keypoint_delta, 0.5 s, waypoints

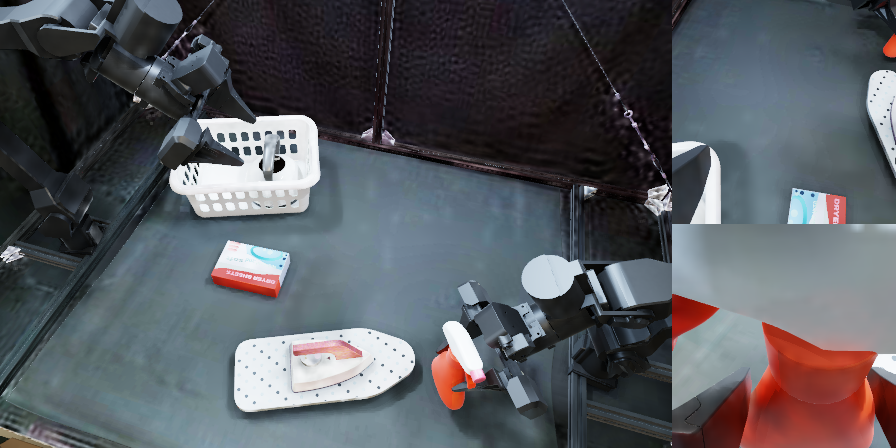R 160 652 269, -80 56 -22, -24 3 97, 49. L -134 450 523, 75 66 -6, -8 0 -100, 86. Camera 745, 0 78 63, 100 0 0

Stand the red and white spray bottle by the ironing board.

R499514501490502540510499458 L500500500500499500500499500
